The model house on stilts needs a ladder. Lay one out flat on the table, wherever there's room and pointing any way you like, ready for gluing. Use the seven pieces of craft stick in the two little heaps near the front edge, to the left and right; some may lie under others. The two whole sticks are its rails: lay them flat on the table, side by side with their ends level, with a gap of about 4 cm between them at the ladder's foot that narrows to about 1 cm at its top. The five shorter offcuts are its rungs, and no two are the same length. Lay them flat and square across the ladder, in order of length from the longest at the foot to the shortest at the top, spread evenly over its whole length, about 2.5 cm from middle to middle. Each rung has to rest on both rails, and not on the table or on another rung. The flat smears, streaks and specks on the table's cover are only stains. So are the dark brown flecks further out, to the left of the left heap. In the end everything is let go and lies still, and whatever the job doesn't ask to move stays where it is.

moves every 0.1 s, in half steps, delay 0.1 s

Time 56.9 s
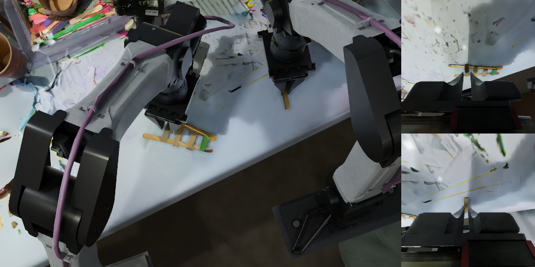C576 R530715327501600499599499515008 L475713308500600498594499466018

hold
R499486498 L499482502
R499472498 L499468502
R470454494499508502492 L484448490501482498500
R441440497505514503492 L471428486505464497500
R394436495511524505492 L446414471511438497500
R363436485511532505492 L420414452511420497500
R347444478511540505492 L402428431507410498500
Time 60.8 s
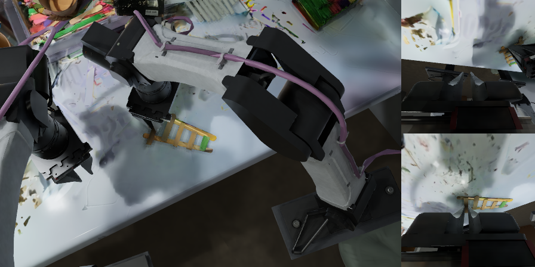C576 R469714309502600498594497467008 L441693282501600500581499559018

R501494504
R501494504
R501494504
R501494504
R499494502
R499494502
R499494502
R499494502
R499494502
R499496502
R499496502
R499496502
R499494502
R499494502
R499496502
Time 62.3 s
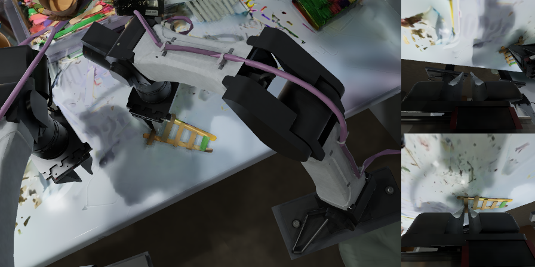C576 R469714309502600498595497468008 L441693282501600500581499559018

hold
hold
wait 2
R500500500500500500514
R500500500500500500510
R500500500500500500507
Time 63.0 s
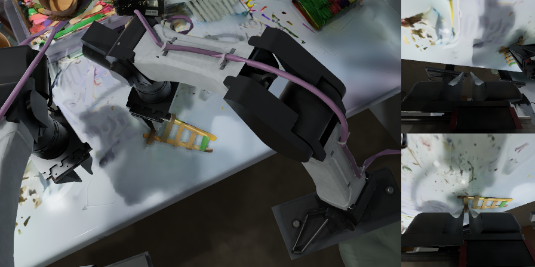C576 R469714309502600498595498468019 L441693282501600500581499559018

hold
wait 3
R500484500
R500470500
R527452509
R548436521
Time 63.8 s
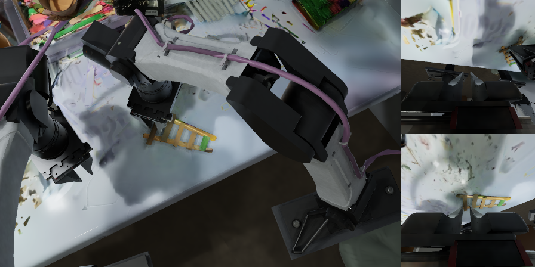C576 R471711308503600498595497468018 L441693282501600500581499559018

R588432534
R623442535
R644458534499494496500
R648468533499492496500
R648474533497488495500
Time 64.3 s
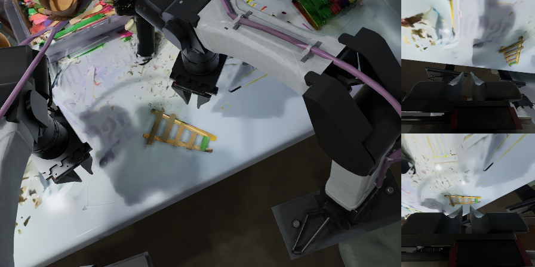C576 R492699317499600500593501463018 L441693282501600500581499559018

R651478532497488495500
R651482532497486497500
R651486530497484497500
R620492522497482497500
R588498511495482497500
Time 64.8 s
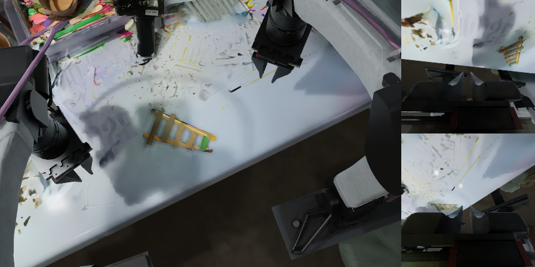C576 R526693327499600501592501461018 L441693282501600500581499559018

R546502500495484497500
R522504495495488497500
R508504492495490497500
R506504491495494497500
R504504493495498497500
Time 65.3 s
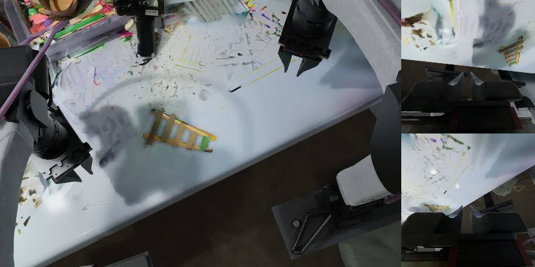C576 R531692328499600501594501467018 L441693282501600500581499559018

R504504493495498497500
R503504495
R503504497
R502504499
R502504501
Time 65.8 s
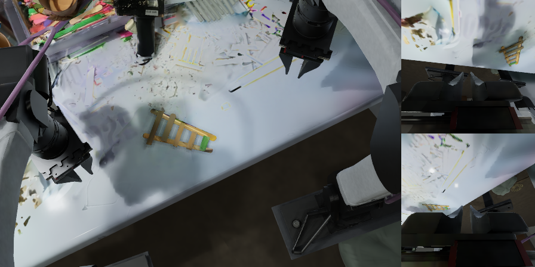C576 R532692327500600499595500468018 L441693282501600500581499559018

hold
hold
hold
hold
hold
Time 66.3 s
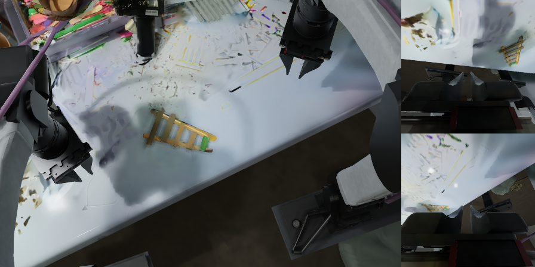C576 R532693327501600499595499468018 L441693282501600500581499559018

hold
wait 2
R491496496499486502500
R484494492499472502500
R467494485501442502500
R452496479501418502500
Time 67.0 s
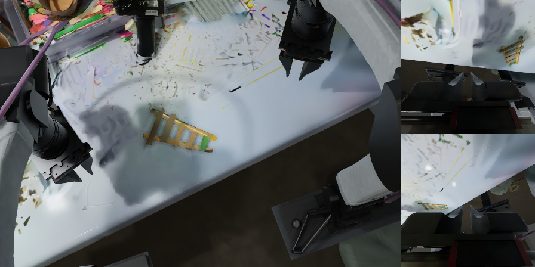C576 R530693325501600497598498479018 L441693282501600500581499559018

R446498475501402502500
R446502475501396502500
R448504478503394503500
R448506478503392503500
R449510480503392505500
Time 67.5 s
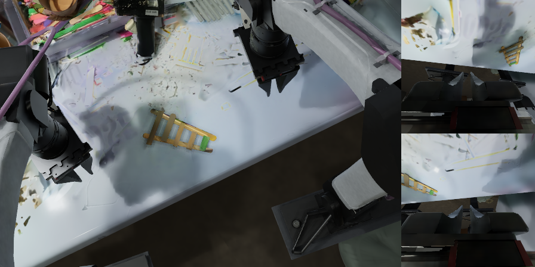C576 R520694318503600497592499538018 L441693282501600500581499559018

R447514480501392504500
R450516478501392502500
R448518476501392502500
R448520476501392502500
R451524475499392502500
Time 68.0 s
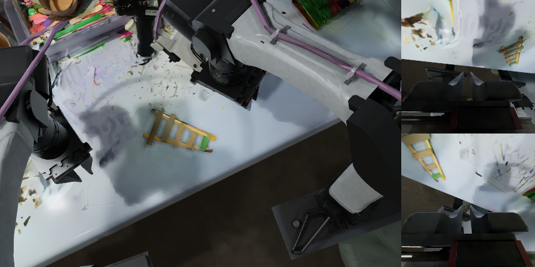C576 R508696313502600499545500589018 L441693282501600500581499559018

R451526475498392501500
R451524475498392499500
R449526472498390501500
R449526472499390502500
R449526472499390502500
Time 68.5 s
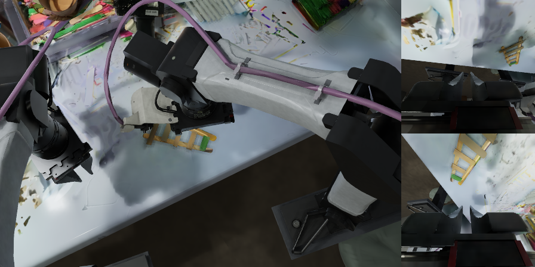C576 R498700307503600500477501597018 L441693282501600500581499559018

R449526472498390501500
R449528474498390499500
R449530472498390499500
R455530474498402499500
R462526478498414501500
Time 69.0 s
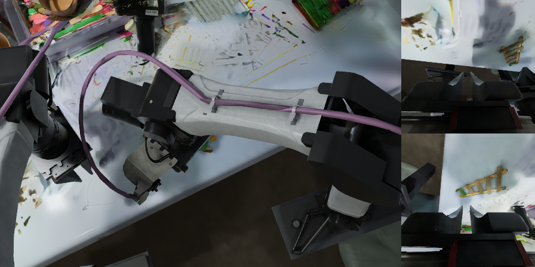C576 R488705301502600501420501560018 L441693282501600500581499559018

R476530488498442501500
R488536491498466501500
R494536492498484499500
R498530491498492499500
R498518491
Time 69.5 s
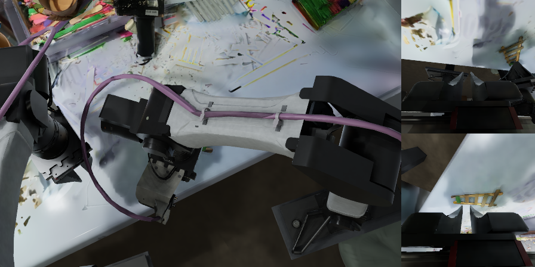C576 R485710299502600501406502534018 L441693282501600500581499559018

R498510491
R496508493
R496506493
R496506493
R496506493
R498506493
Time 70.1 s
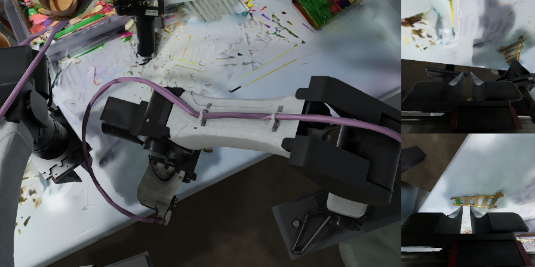C576 R485711299502600501406501533018 L441693282501600500581499559018

R499504496
R501502498
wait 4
R502508501
R503516503
R504518501
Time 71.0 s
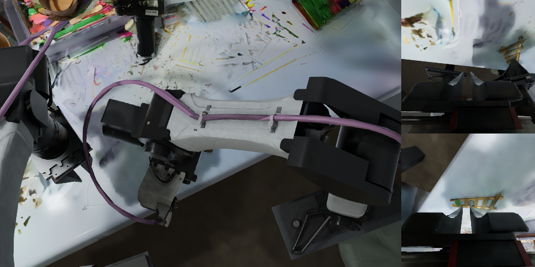C576 R485713299501600501405501532018 L441693282501600500581499559018

R504516501
R504508501
R503504503
R501500502
hold
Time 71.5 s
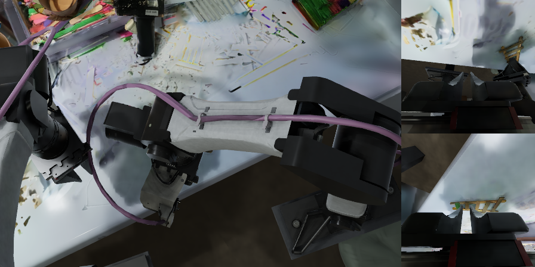C576 R485715299502600501405501532018 L441693282501600500581499559018

hold
R501500502498502499482
R499500502498502499482
R500500500498502499492
R498500499498500499492
R498500499498500499492
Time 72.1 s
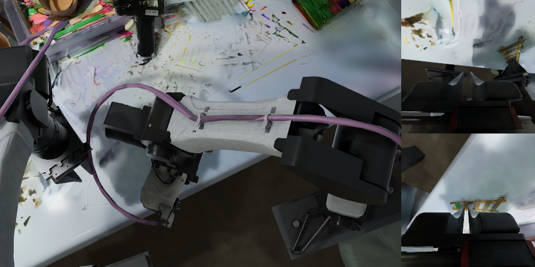C576 R485715299502600501405501532009 L441693282501600500581499559018

R498492501
R497486503
R494484507
R493484513
R491492512
R493500511
R494502507
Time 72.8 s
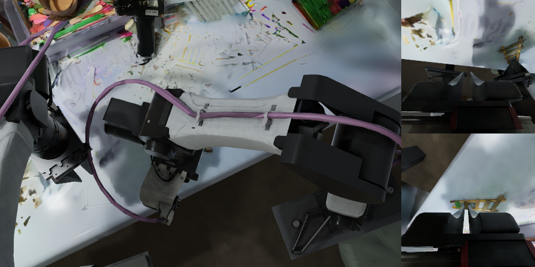C576 R485714299503600500405503532009 L441693282501600500581499559018

R496502507
R494500507
R494500507
R495500505
R495500505
R494500507
R495500505
R497500505
R497500505
R497494505
R495488505
R495488505
R492488506
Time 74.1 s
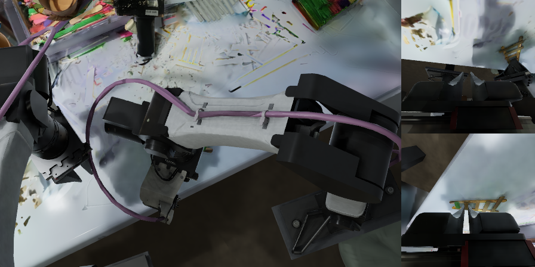C576 R485715300503600500405503532009 L441693282501600500581499559018

R493492504
R495496503
R498498501
R498500501
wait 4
R498498501502500501514
R498498501502500501510
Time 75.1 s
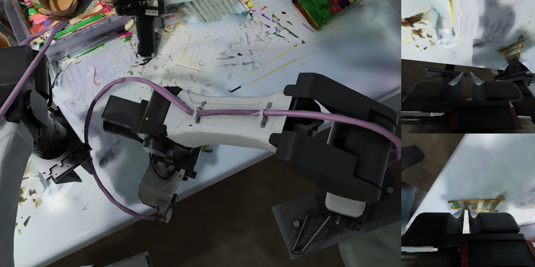C576 R484715300502600500405502532010 L441693282501600500581499559018

R500498500502500501507
hold
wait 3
R502482501
R502468501
R509454496501500502506
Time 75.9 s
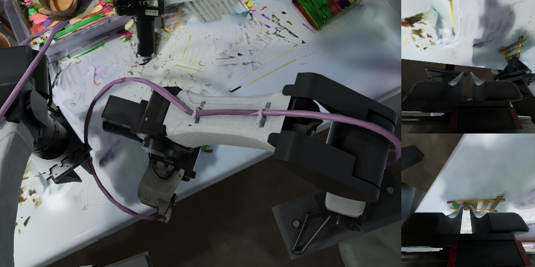C576 R485715300504600499405504532018 L441693282501600500581499559018

R514442493502498507506
R523450490502498507506
R533466486502498507500
R533500486
R525520490
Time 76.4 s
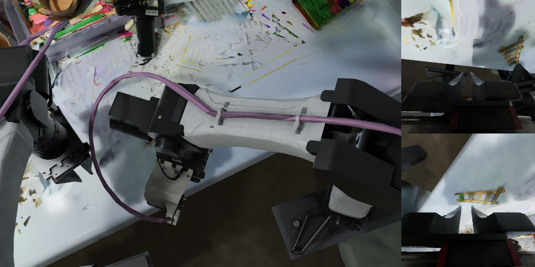C576 R488708299500600501405500532026 L441693282501600500581499559018

R514524493
R507520496
R507514496
R507510496
R507508496
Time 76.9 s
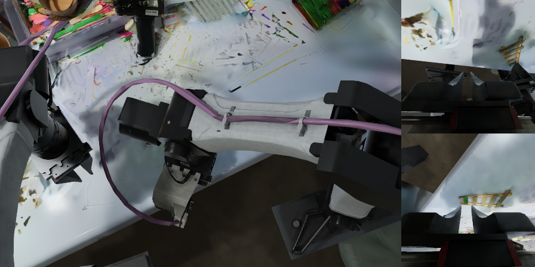C576 R490711298500600501405500532026 L441693282501600500581499559018

R507508496
R505506495
R503502497
hold
hold
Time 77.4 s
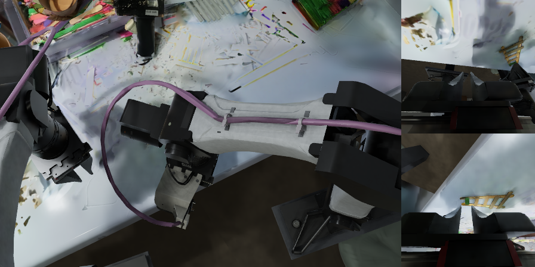C576 R491711298501600500405501532026 L441693282501600500581499559018

hold
R500510500499500498494
R500518500499500498494
R500522500
R502518499
R502510501
R502506501
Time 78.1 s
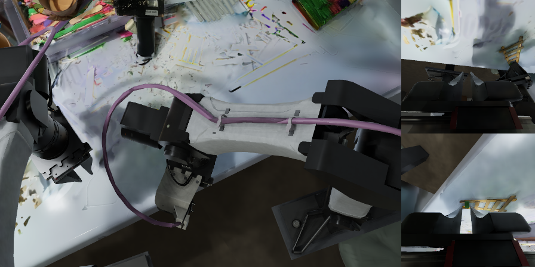C576 R491714298502600500405502532020 L441693282501600500581499559018

hold
hold
R500502500500500500480
R502502501500500500479
R502502501500500500490
